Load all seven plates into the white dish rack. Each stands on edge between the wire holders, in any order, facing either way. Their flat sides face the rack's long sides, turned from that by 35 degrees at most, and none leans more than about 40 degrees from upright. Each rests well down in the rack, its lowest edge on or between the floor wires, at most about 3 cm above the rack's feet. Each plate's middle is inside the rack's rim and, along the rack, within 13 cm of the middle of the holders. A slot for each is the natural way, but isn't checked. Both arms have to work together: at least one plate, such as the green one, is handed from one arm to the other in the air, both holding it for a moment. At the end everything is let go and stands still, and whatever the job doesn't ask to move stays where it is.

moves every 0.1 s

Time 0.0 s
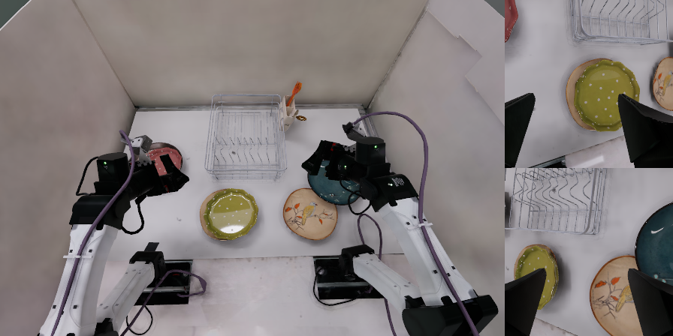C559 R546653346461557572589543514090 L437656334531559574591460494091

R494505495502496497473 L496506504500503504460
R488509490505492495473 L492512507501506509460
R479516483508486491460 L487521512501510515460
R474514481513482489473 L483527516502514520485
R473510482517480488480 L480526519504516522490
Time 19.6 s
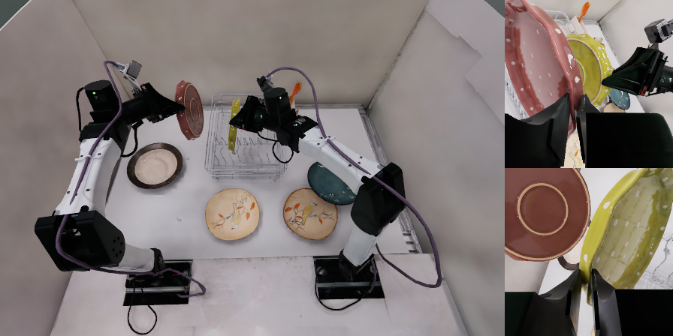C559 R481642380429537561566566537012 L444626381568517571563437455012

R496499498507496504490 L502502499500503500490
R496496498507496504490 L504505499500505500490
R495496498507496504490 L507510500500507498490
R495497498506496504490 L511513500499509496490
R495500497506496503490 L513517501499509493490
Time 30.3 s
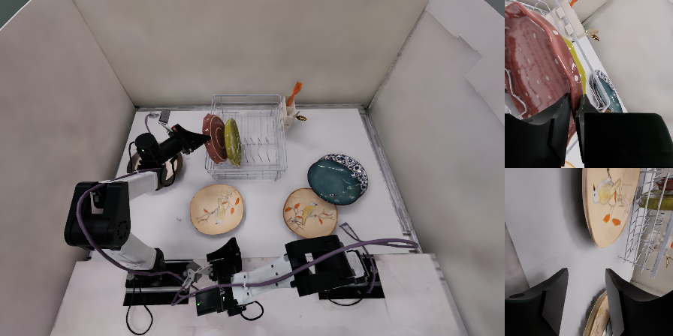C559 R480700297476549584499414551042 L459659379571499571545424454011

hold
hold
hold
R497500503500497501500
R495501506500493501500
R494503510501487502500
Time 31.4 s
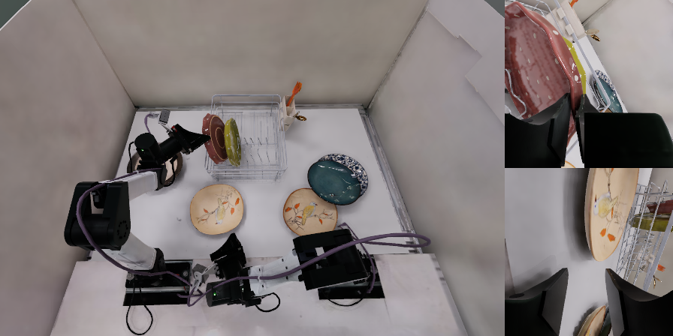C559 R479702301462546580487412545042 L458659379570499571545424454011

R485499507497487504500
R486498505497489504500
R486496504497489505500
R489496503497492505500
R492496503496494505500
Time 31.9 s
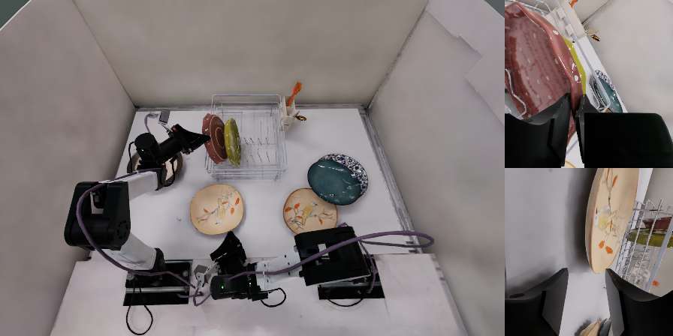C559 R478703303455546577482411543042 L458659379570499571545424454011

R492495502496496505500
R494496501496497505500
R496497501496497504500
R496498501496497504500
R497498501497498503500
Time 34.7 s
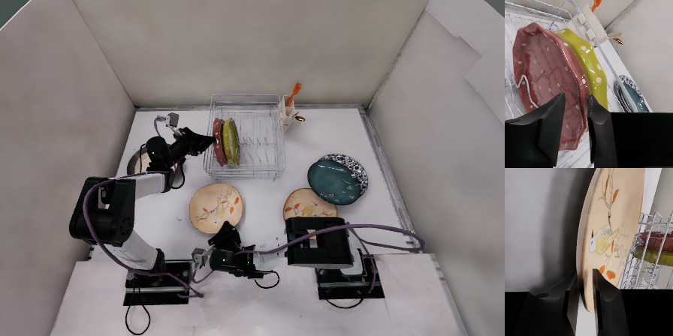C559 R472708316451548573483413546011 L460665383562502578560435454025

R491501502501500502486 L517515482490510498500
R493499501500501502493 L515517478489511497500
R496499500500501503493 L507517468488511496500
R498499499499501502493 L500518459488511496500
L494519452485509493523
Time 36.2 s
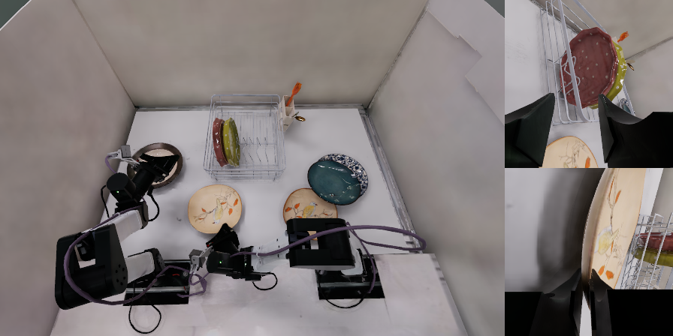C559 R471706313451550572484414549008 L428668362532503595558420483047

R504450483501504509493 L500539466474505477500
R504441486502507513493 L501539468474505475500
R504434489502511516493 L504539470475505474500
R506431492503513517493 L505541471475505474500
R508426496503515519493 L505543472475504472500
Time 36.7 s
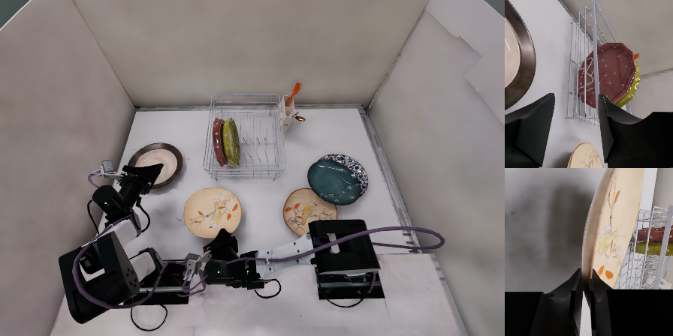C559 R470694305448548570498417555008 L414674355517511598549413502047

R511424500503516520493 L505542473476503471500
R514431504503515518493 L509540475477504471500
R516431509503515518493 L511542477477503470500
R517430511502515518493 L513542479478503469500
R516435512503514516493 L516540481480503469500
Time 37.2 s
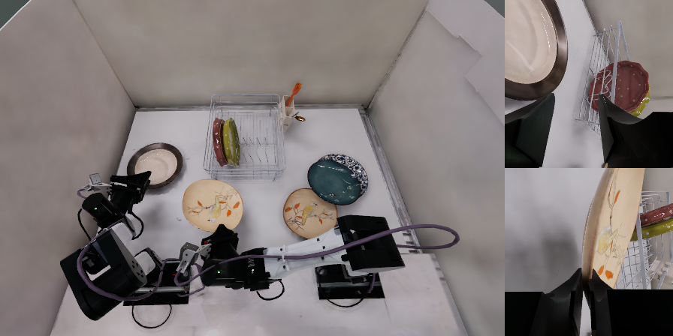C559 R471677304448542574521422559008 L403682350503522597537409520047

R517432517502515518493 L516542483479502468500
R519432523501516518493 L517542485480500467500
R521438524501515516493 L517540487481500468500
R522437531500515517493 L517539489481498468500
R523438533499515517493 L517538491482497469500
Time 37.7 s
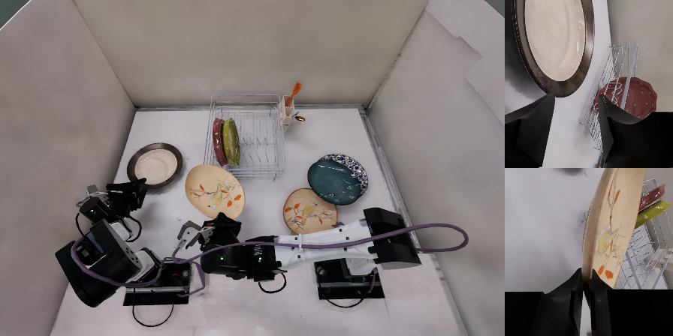C559 R472662310450537578542432560008 L398691347496535594520409535047

R522442532499514516493 L518534492483497470500
R521442534498513517493 L520530494485499472500
R521444534497511517493 L521525495488500474500
R520448533497509516493 L523521497490502475500
R519449534495508517493 L525517497492504477500
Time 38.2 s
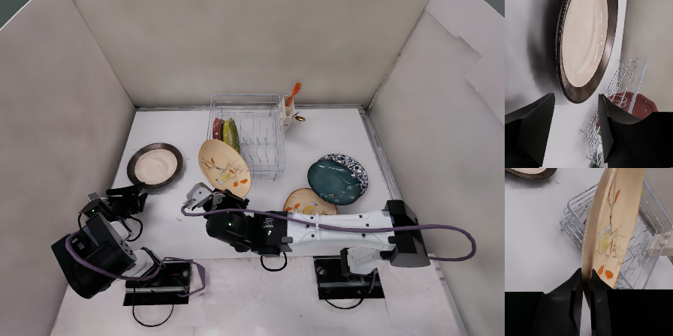C559 R477649323456535583563446556008 L395697346490545589507411545047

R518451535495507518493 L527513498493505479500
R516453533494506518493 L528510498494506480500
R516454535494505518493 L528510498495507480500
R516455535494504518493 L529509498495508480500
R514456534494503518493 L530508498496508480500
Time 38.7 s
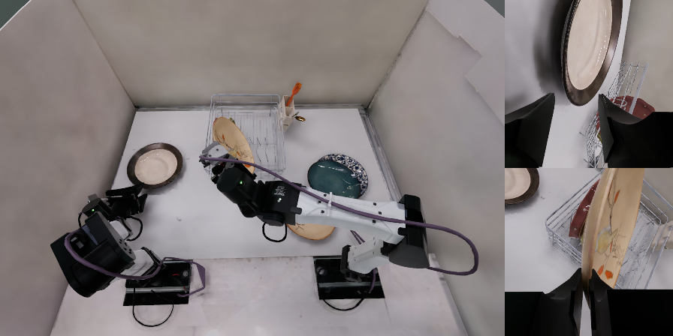C559 R481641338459537583577464553008 L395698346489547588503412547047

R514457535494503519493 L529508498496508481500
R513458535493503520493 L527508497496508484500
R510461532494502519493 L523506497497507487500
R508466534493502519493 L515503497499505492500
R505472535492501519493 L509501498500503495500
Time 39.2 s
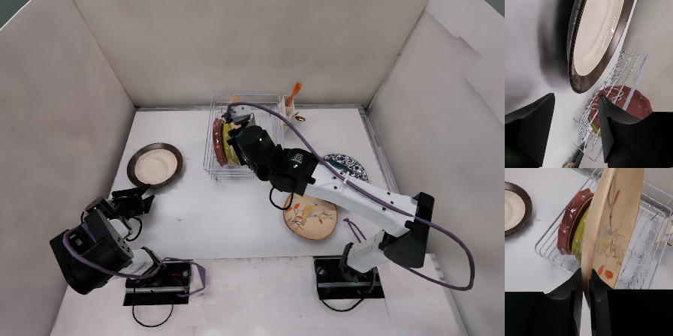C559 R487632354459538583587487549008 L401700345501550586493414550047

R501479531493500517493 L505500499
R502482533491500518493 L502500499
R501482533490500520493
R498479525494498518493
R499478527494499520493
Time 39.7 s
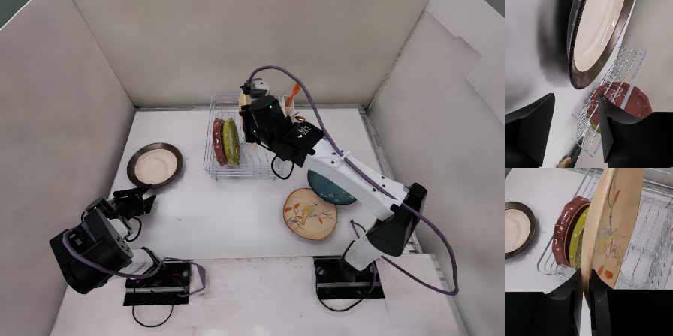C559 R491633367458545579590509543008 L402700345503550586491414550047

R499480525493499521493
R495477520496498518493
R495480520496498519493
R496481517496498518493
R496481516496498519493
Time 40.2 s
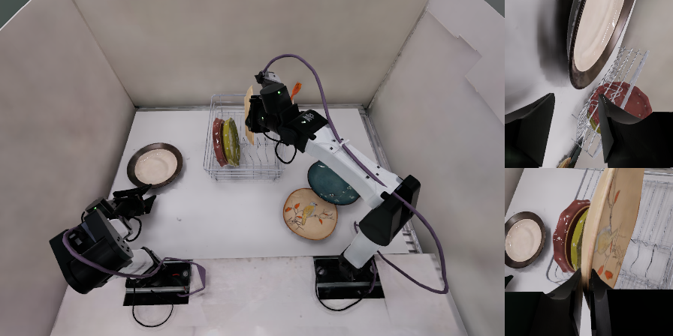C559 R493636376454549574589529535008 L402700345503550586491414550047

R495480514497498518493
R494480511499498517493
R492477508501498516493
R491476507502497515493
R492477508503497514493
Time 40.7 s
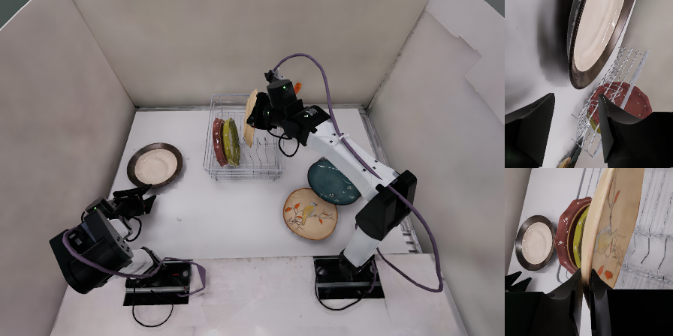C559 R494639380451552569585546526008 L402700345503550586491414550047

R492479510504497513493
R493480511504497513493
R492478509506497511493
R491477506507496510493
R491476504509496508493
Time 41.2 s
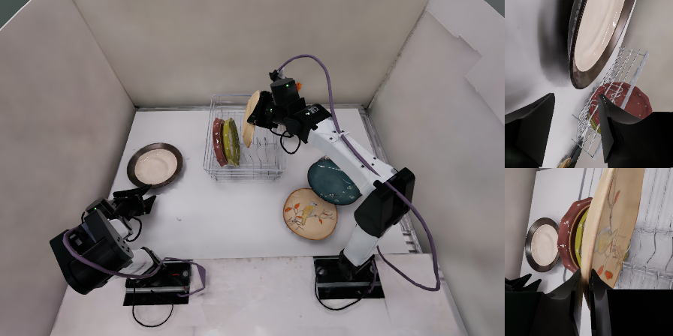C559 R495640382448552568582553521008 L402700345503550586491414550047

R491476503509496507493
R492477504509496506493
R493478503509496505493
R494479503509496505493
R496482503508497504493
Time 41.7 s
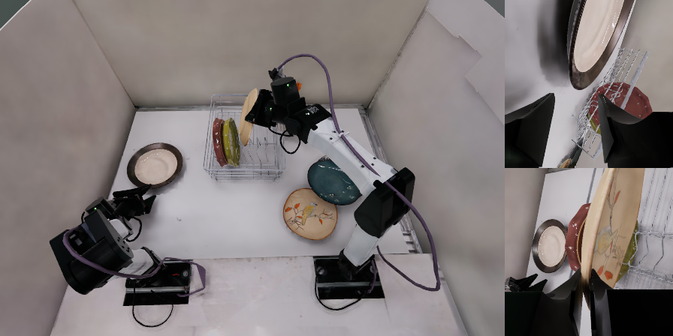C559 R493638382445549568580555524008 L402700345502550587492414550047

R498484502507498503493
R500486501505499502493
R501488500504500501493
R502490499
R502492498
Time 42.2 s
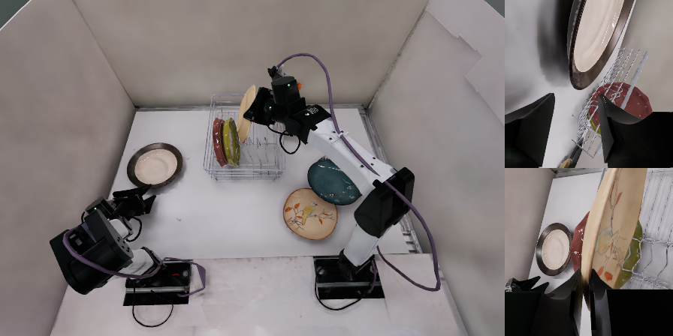C559 R492637383443545569578556528007 L402700345502550587492414550047

R503493498
R502493498
R502495498
R502498499
hold
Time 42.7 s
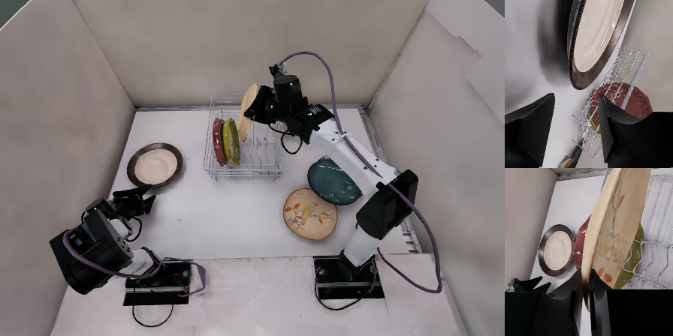C559 R492634383442543569577556529007 L402700345502550587492414550047

R501503501
R500503501
R500503501
R500503501
R500503500
R500503500
R500503500
R500503500
R497509498497498498493
R494515495494496496493
R490518496493495495493
R486519497493494495493
R482518503495493496493
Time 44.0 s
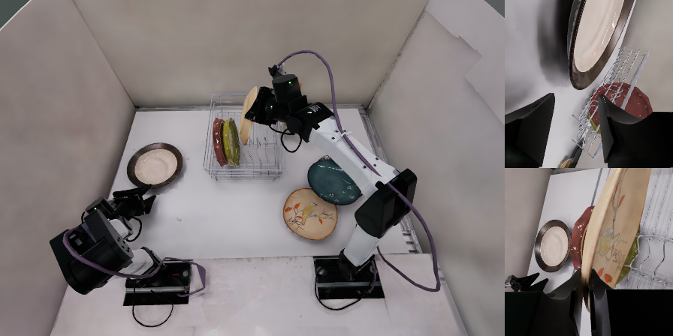C559 R493636382444547568579555527007 L402700345502550587492414550047

R478520504496492497493
R479525501497493498493
R481529498497493498493
R484530496498494499493
R486533497498495499493
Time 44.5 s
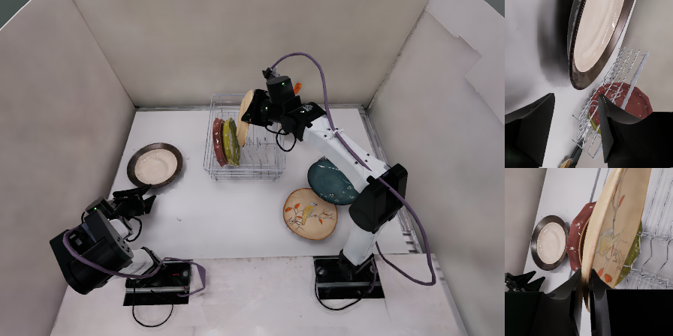C559 R490641383443550565580554528007 L402700345502550587492414550047

R488535498498495499493
R488531497499495499493
R491529499500495498493
R495529499500496497493
R497531499500496495493
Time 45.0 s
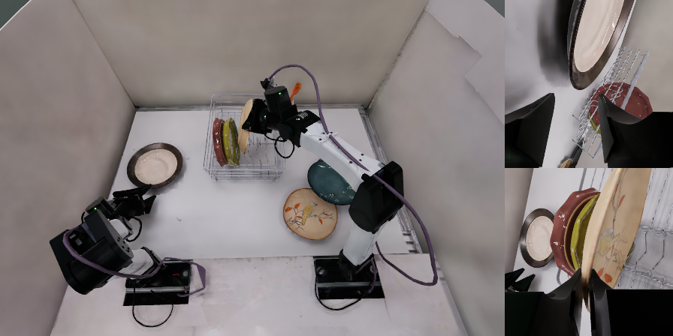C559 R490649383444553563581552528007 L402700345502550587492414550047

R499533499500497494493
R499538497499497491493
R499545496497498489493
R498552494495498487493
R497559492494498485493
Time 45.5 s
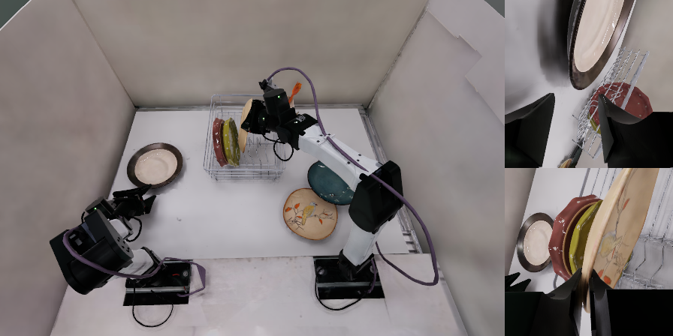C559 R489650384444550566581550531007 L402700345502550587492414550047

R494566492493498484493
R492571491491497483493
R494571492490497484493
R496574491488497484493
R500573491487497485493
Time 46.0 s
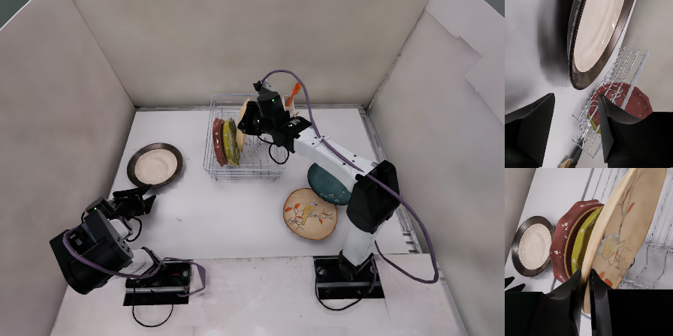C559 R486651385446547569582546534008 L402700345502550587492414550047

R501573489486497485493
R502573489485497485493
R502573488485497485493
R502573488485497485493
R502573488485497485493
R502572488485497485493
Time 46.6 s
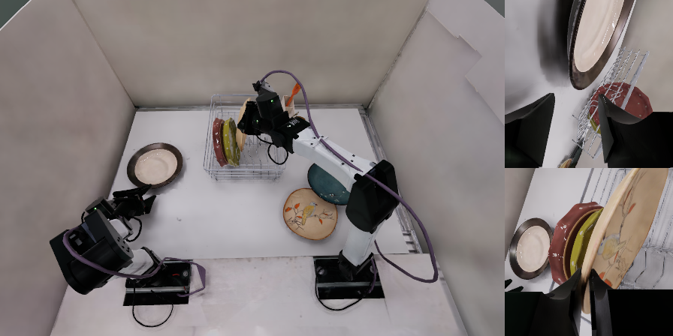C559 R486651385447547570583545533008 L402700345502550587492414550047

R503571487484497486493
R503571487484497486493
R503571487484497486493
R503571487484497486493
R502574486484497485493
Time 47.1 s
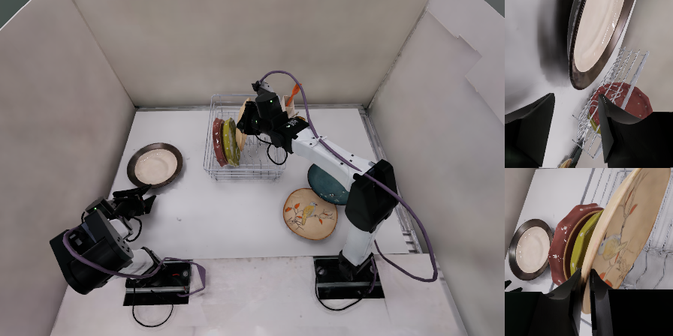C559 R485651386447546571583544534008 L402700345502550587492414550047

R503574485483497485492
R504573485483497485492
R505573485482497486492
R505572483481497486492
R503559481482497491492
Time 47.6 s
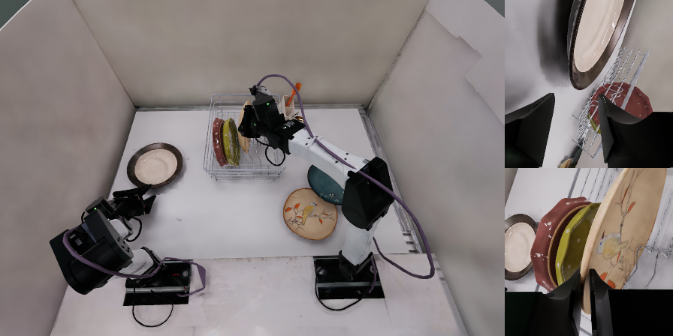C559 R486657387450550571586538533008 L402700345502550587492414550047

R501553481484497493492
R501551481484497493514
R501550481484497493514
R500550481483497493513
R500539483486497494500
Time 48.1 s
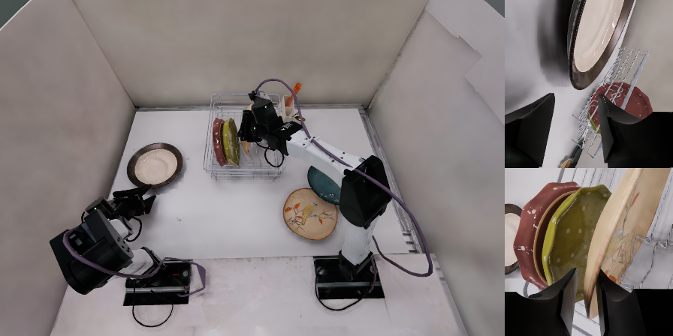C559 R487663386452555568587537532021 L402700345502550587492414550047

R501524482489498497500
R501512480491498499500
R506500474493498500500
R513491468493498500500
R522483460495498496512
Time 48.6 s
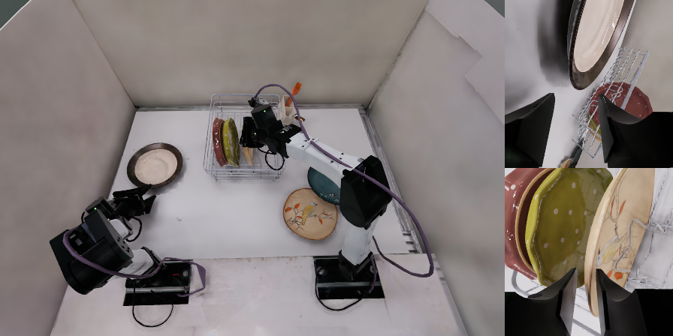C559 R489668381453562563588535531023 L402700345502550587492414550047

R529475457496498493512
R524482465497498493509
R529495464496498486506
R536509463495498479505
R536517466494499478500
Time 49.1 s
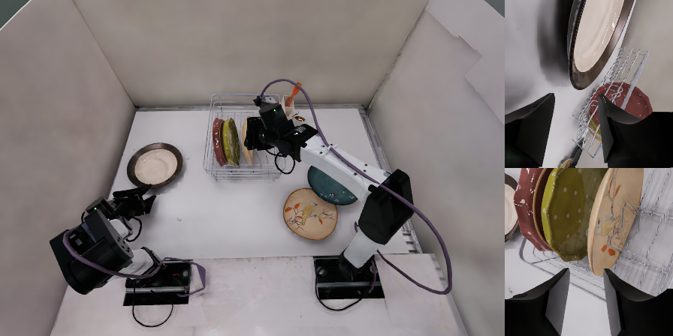C559 R496659371456563563589527536038 L402700345502550587492414550047

R541516464495499477500
R545513464497499476500
R545513465497499477500
R547514464498499476500
R548516465498499476500
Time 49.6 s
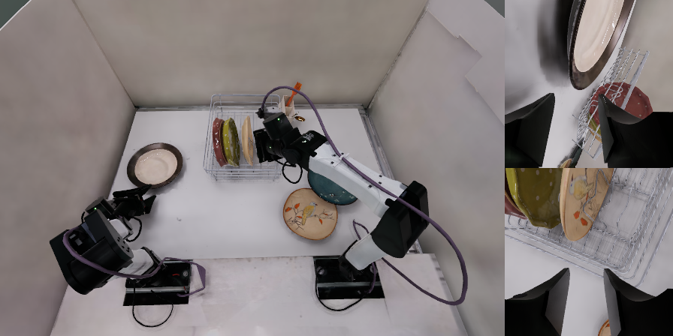C559 R507661362468571563592506539038 L402700345502550587492414550047

R548519466498499476500
R549520466498499476500
R550520467499499476500
R549520468499499476500
R550521469500499475500
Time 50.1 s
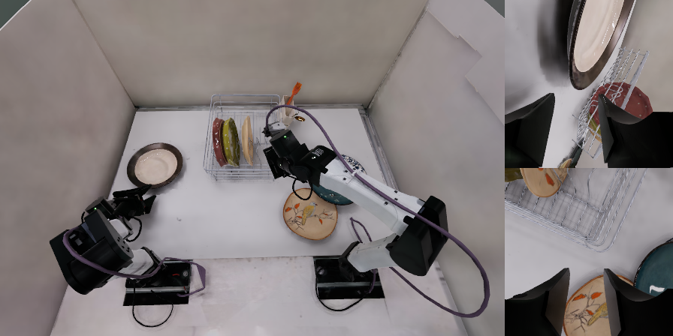C559 R520667352482575564589484543038 L402700345502550587492414550047

R551522470500499475500
R548522472500500476500
R549523473500500475500
R549523474501500474500
R545522477500500476500
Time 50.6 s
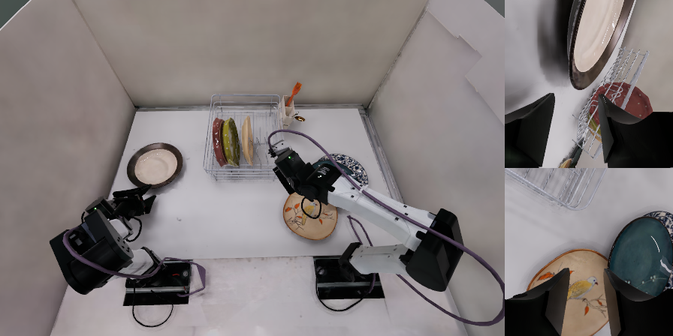C559 R533674344497575566581463545038 L402700345502550587492414550047

R546523478501500475500
R546522479502499473500
R539519482502500477500
R537518485503500477500
R533514490504500479500
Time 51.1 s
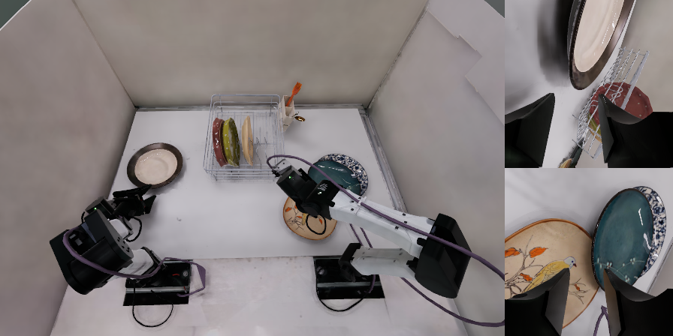C559 R544683338512572568568444547038 L402700345502550587492414550047

R533516490504500478500
R530514491504500479500
R526510493504500481500
R523508495504501483500
R521507495503501485500
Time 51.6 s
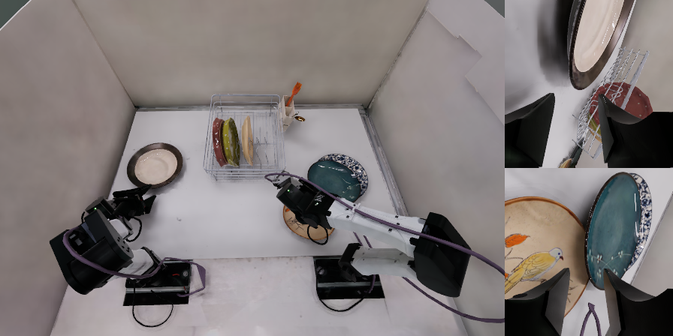C559 R550688336521566572556431546038 L402700345502550587492414550047

R520508495502502485500
R518508494501502486500
R518508494500502486500
R519508494500501486500
R519508494500501487500
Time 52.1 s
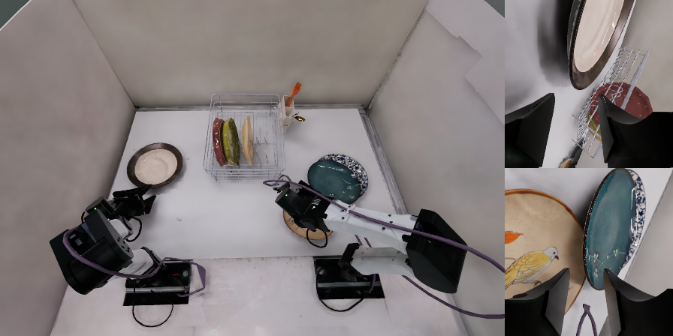C559 R552690336525563574550426545038 L402700345502550587492414550047

R517506494500501488500
R515504494500502490500
R513502495500502491500
R514502494499503491500
R514503494499503491500
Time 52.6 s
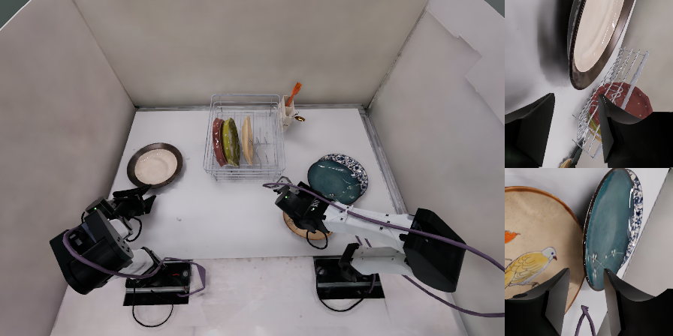C559 R553691336527560575547424544038 L402700345502550587492414550047

R514503493498503491500
R513502493498502493500
R512501494498502495500
R509501495499502497500
R505500497
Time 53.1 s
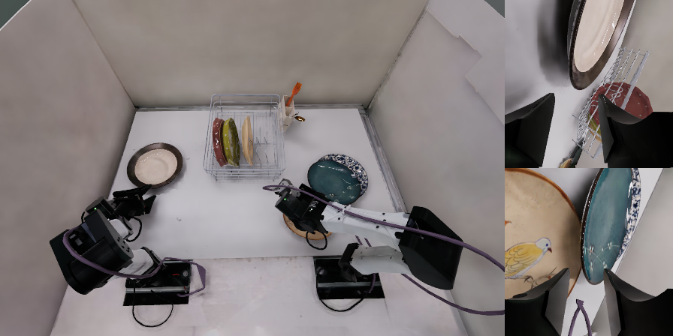C559 R556692335532559574543421545038 L402700345502550587492414550047

R502499499
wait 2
R498499501
R498499501
R498499501
hold
R499499501
R498499501
hold
R495492504500501505500
R491486506499502510500
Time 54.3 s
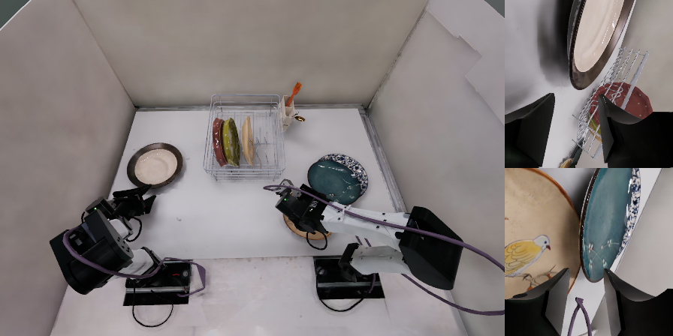C559 R557691334533559573543421544038 L402700345502550587492414550047

R483475511498504517495
R475468515497505523495
R468466518495505526500
R465470518493505527500
R461473519492504527500
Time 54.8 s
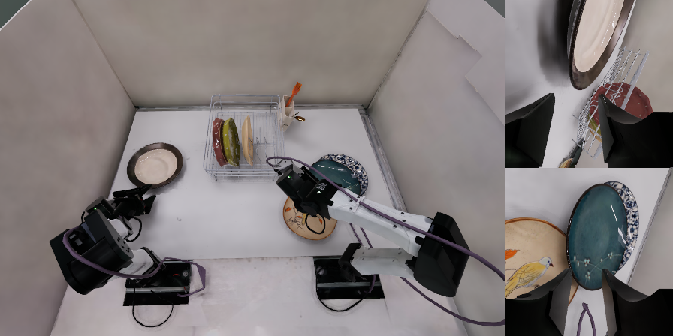C559 R549679341523565573563433540034 L402700345502550587492414550047

R457477521491504527500
R456483521491503525500
R456486520491502524500
R462490516492502521500
R461489517493502521500
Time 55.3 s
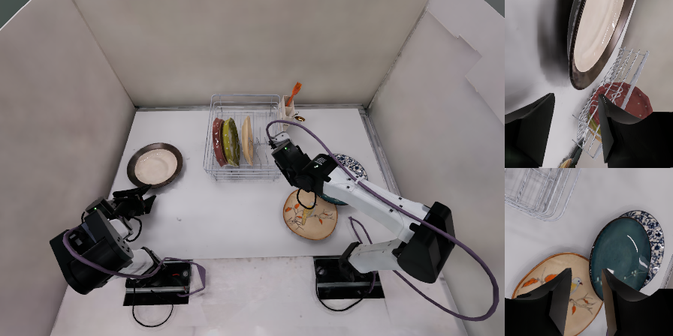C559 R534668350506573568583458538034 L402700345502550587492414550047

R459488519494502521500
R461489520494502520500
R459489522495502521500
R458489523495502522500
R460490521495501521500
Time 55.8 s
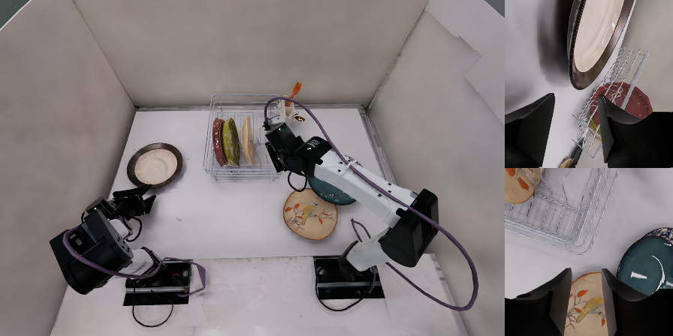C559 R522663358493575566591478535034 L402700345502550587492414550047

R457489524496501522500
R456489526496501524500
R460490524497501522500
R460490525498501523500
R462490523499500522500
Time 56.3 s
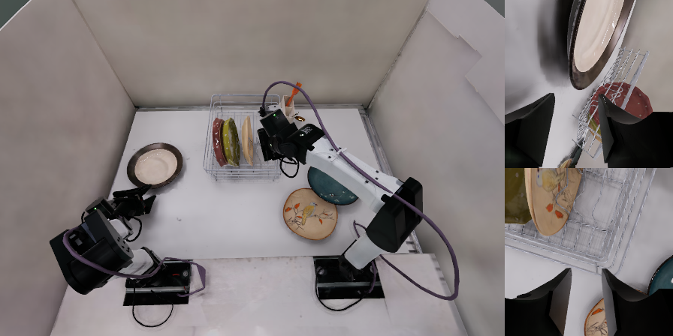C559 R511661364481575563595498531034 L402700345502550587492414550047

R462489524500500522500
R468490521500499519500
R471491520500499518500
R474491519501499517500
R475490519501499517500
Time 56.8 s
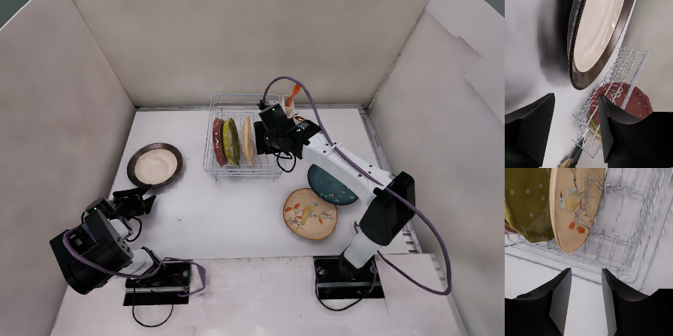C559 R505660368472573562595512528034 L402700345502550587492414550047

R476490518502499516500
R477490517502498515500
R479491516502498513500
R480492516502498513500
R480494516502498513500
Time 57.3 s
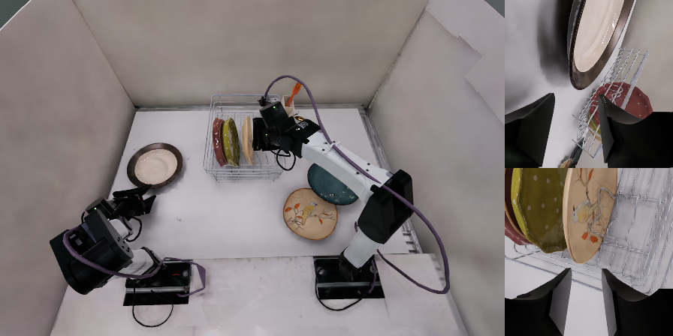C559 R501660371466570563594522526034 L402700345502550587492414550047

R482494514502498511500
R484495512502498509500
R487497510501497507500
R488498509501497506500
R489498508501497505500
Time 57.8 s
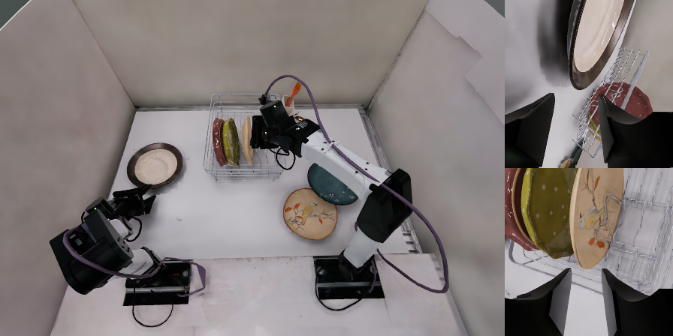C559 R499659373462568563593528525034 L402700345502550587492414550047

R490497508501497505500
R491497507501497505500
R493495506501498504500
R495493504502499503500
R497493502
